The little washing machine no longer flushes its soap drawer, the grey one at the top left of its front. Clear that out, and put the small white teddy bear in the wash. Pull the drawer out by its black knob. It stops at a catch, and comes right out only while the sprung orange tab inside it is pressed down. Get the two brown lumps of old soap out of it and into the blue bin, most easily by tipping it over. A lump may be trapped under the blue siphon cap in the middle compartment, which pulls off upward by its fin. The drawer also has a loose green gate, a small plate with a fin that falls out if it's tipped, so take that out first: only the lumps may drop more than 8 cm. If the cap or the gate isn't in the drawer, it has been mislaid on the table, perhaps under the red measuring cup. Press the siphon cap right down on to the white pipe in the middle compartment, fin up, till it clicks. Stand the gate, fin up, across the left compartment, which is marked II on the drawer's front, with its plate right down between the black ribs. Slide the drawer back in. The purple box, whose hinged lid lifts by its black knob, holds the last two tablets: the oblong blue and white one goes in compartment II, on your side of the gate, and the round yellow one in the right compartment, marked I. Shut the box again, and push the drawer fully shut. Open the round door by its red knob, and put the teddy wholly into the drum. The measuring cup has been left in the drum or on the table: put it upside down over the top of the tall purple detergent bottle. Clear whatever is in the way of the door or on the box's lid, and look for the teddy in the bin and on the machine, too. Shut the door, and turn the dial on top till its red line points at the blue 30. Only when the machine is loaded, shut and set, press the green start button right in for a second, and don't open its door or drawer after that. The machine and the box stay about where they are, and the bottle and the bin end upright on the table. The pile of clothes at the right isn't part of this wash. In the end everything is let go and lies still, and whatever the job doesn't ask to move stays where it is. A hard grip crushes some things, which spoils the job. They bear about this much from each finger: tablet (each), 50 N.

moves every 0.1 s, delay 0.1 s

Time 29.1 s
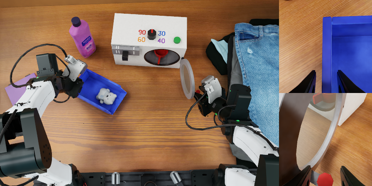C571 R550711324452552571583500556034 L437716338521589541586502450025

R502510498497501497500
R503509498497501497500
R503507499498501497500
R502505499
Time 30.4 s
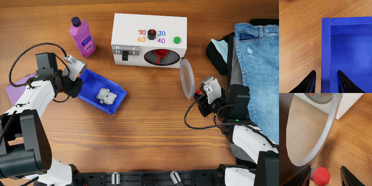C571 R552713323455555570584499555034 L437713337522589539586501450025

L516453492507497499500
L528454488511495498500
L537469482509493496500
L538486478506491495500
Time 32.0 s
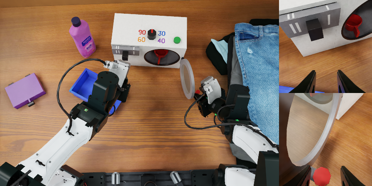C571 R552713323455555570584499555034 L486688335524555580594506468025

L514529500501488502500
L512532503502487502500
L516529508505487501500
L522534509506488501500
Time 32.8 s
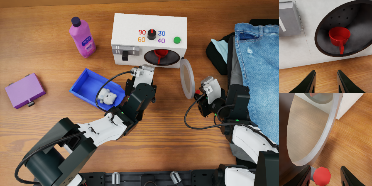C571 R552713323455555570584499555034 L503697341516540590598503481025

L510533512503491503500
L508530511503491503500
L508523513505491501500
L510525513505492501500
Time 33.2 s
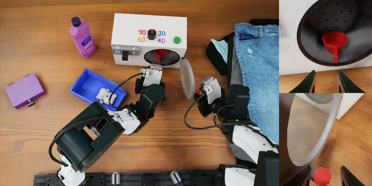C571 R551713323454555570584499555034 L510704347511532594599502487025

L506528508503493502500
L503526506502493503500
L501522504502494503500
L500520502501495503500
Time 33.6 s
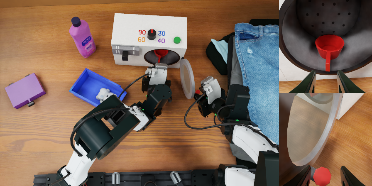C571 R551713323454555570584499555034 L513708351508527596600501491025

L499520501500495503500
L500520501500496504500
L501520501501496503500
L500521501500496504500
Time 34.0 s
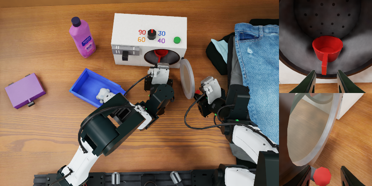C571 R551713323454555570584499555034 L515709352507525597600499493025

L499521500500496505500
L497518498499497505500
L496517497499497504500
L496517496498498504500
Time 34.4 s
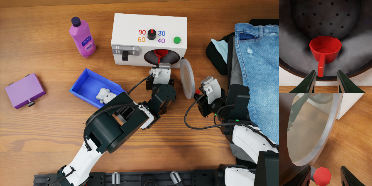C571 R551713323454555570584499555034 L515710353505523597600500494025

L496517496498498504500
L496517496498498505500
L496517496498498505500
L496514497498498504500
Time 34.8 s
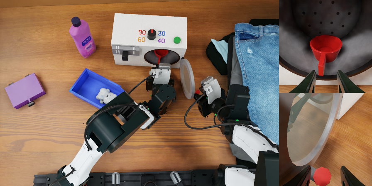C571 R551713323454555570584499555034 L515713352504525597600502495025

L497508498
L498503499
L499502499
L500502499
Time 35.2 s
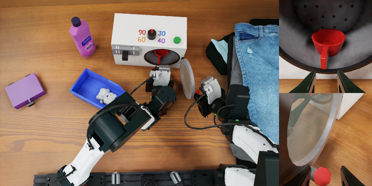C571 R551713323454555570584499555034 L514713352503525597600503497025

L500502500
L500502500
hold
hold
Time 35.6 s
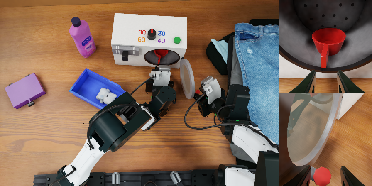C571 R551713323454555570584499555034 L514714352502525597600503497025

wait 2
L499499505500505500500
L498498509500509500500
L499499513500512500500
L496502516500512500500
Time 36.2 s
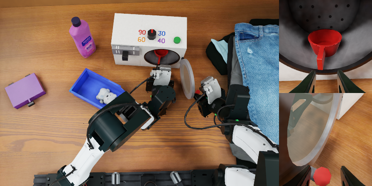C571 R551713323454555570584499555034 L515713354508525597600503491025

L497503512499509500500
L501506509499507501500
L503505508499505500500
L503503510500503500500
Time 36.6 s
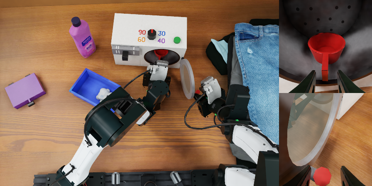C571 R551713323454555570584499555034 L515714358514525596599503485025

L500500511
L499500511
L499501511
L499502511
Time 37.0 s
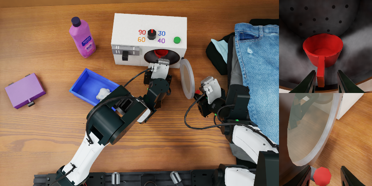C571 R551713323454555570584499555034 L516715360514525596599503484025

L498501508
L497500506
L497500505
L497500504
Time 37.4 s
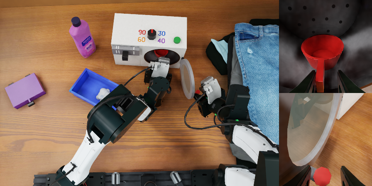C571 R551713323454555570584499555034 L516715361515525596599503484025

L497500504
L497500504
L498500503
L498500502
L498500502
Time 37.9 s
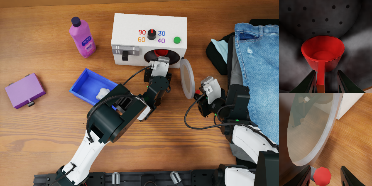C571 R551713323454555570584499555034 L516715362516525596599503483025

L498501501
L498501501
L498501500
L498501500
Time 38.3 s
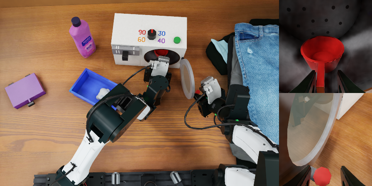C571 R551713323454555570584499555034 L516715362516525596598503483025

L498501500
L498501500
L498501500
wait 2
L498501500499500500475
L498501500499500500475
L501501499499501500493
L505500496500501500495
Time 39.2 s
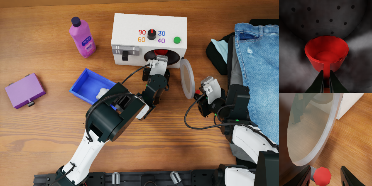C571 R551713323454555570584499555034 L514715363515525596599503484006

L504500496500501500495
L504500497500501500495
L503500497
L503500497
L502500498
L501500498
L501500498
L501500498
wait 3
L501498498
L501495499
L500488497
L500482495
L500477488500499500494
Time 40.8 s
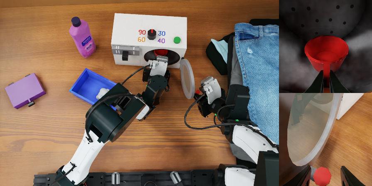C571 R551713323454555570584499555034 L514715361515527595598505483007

L499473482501497499494
L498472473502495498494
L496471468504492496494
L495473477504492495494
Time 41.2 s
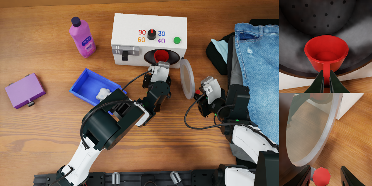C571 R551713323454555570584499555034 L514713351513529595598507484007

L494474476504491495494
L491472473503490494494
L491472480504491494494
L489463484502493490494
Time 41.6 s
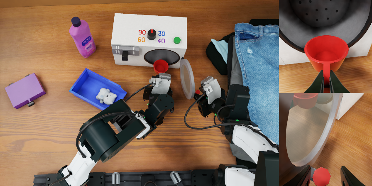C571 R551713323454555570584499555034 L514711340509530595599508488007

L482460485498495489494
L477450488494498484494
L477443493493500479494
L487452499495502480494
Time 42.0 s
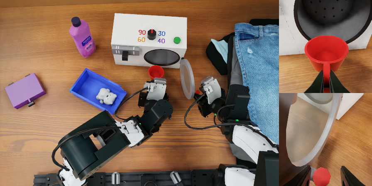C571 R551713323454555570584499555034 L507703332510539592599503488007

L485456501492501479494
L482461498488503481494
L486463500491502481494
L488455500492501478494
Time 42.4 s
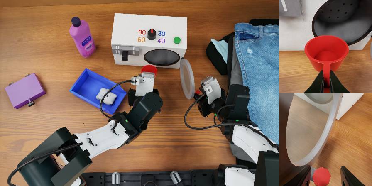C571 R551713323454555570584499555034 L500693331517548586599488488007

L485459496487501479494
L491461501492499481494
L495447506494498477494
L492447503490498478494
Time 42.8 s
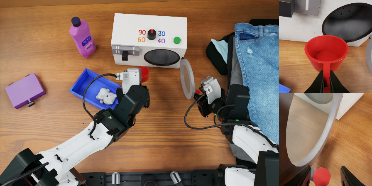C571 R551713323454555570584499555034 L494690326522563574597475493007

L484444502488495476494
L487437503490494473494
R503496495 L487441506490492473494
R506492491 L485447509489491475494
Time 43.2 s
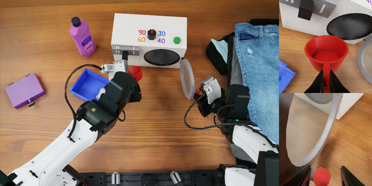C571 R551713322454556569583501555034 L486680325528572564591458508007

R510482482 L484454512489490476494
R514472477503498500500 L484457514491489477494
R512474482504497499500 L489464513495492481494
R509471482505495498500 L491469513495492483494
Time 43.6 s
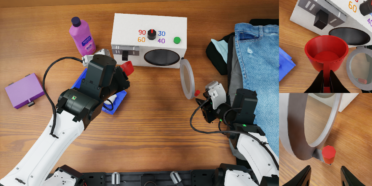C571 R555709314454558567584503555034 L481673326533574559581446523007

R508468479504494498500 L489472512494492484494
R510458481507493497500 L487472514494491485494
R503451485510491496506 L484468516493490483494
R494452484509489495506 L481467517492489481494
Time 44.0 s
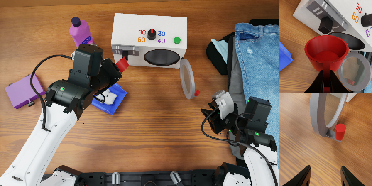C571 R557703303451562561581507558037 L476671328536577553572441536007

R493462491509491495500 L487471514495491484494
R483471500509492495500 L489472512496492484494
R471481501505492496500 L488472511495492484494
R470485501502495497500 L485472513496491485494
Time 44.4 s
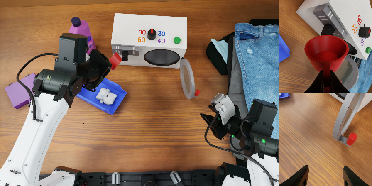C571 R548696299444561556571500571040 L471667330542577548557436552007

R472488503500500498506 L486472513497491485494
R470491506500502497506 L487472512496491485494
R467492507499502498500 L485472513496491485494
R482494507498506498500 L490475511499494488494
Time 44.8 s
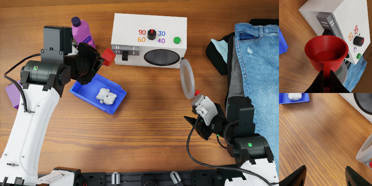C571 R535694298441562551564497577045 L467664333546576546544435562007

R482495508498506498500 L489475510499494488494
R474492510499504498500 L488475510497493487494
R465490510500502498500 L484473513497491485494
R478488512501505499500 L489476511499493488494
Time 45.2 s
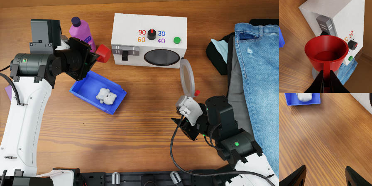C571 R526696297441566546560498580045 L464661334550574545534435568007

R478488513501505499506 L489476509499494488494
R471486513502503499506 L487475509498493487494
R461486512502501499500 L483473512497492485494
R475487511502503500500 L488476510499494488494
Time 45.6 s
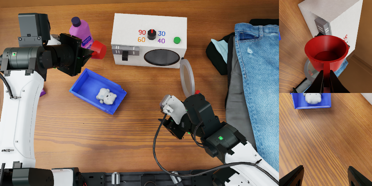C571 R516697297441569542557499582050 L460659336555571544522437575007

R474487512502503500500 L489476510499494488494
R468487513502502500500 L487475509498493486494
R458487513502499500500 L483474511497492485494
R472487512 L487477509499494488494
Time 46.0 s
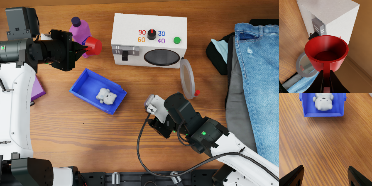C571 R504698298441572538553499585050 L456656338560567543509441580007

R473490516502501501506 L489478510499495487494
R468493519502500501506 L487478511498494485494
R462496521502498500500 L484478513498493484494
R464502523501498500500 L485480514497493483494
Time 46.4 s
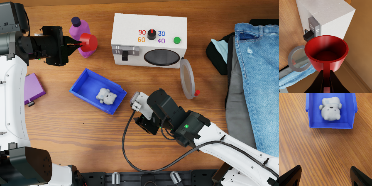C571 R496700301441573535550499586056 L453654340564563544498444583007

R465504527502497500500 L487482515496494483494
R466507529501496500500 L487483516496495482494
R466508529501495500506 L487486519496495481494
R465508530501494500506 L487488521496496480494
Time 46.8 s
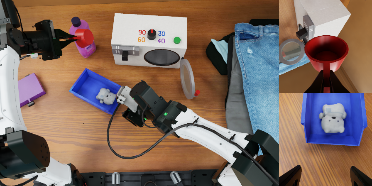C571 R486707308442575531547499588059 L450654345571556543485453587007

R469505527502494501500 L489488519497496481494
R474503523502495501500 L488489521496496479494
R478500521502496502500 L486488524495496476494
R484495517502498502500 L483488528494497474494
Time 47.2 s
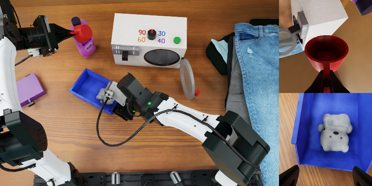C571 R478712313442577527542500591061 L448656351579546541474465590007

R491493513502499502500 L482490529493497473494
R495490511503500502500 L483489527493498474494
R495490511503500502500 L485487523494498475494
R496490511503501502500 L487485518497499479494
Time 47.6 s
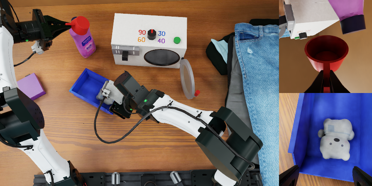C571 R477713313441577526540500591061 L444659361587531539465483592007

R496490511502501502500 L488484514498499482494
R497493510 L488483512499499484494
R499496507 L488484510499499486494
R500500502 L487486509499499487494
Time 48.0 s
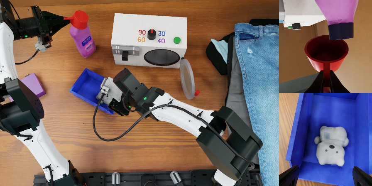C571 R476710316440575528541499591061 L443659365590521538463492593007

L487487509499499488494
L487488509499499489494
L487488508500499489494
L488487507501499490494
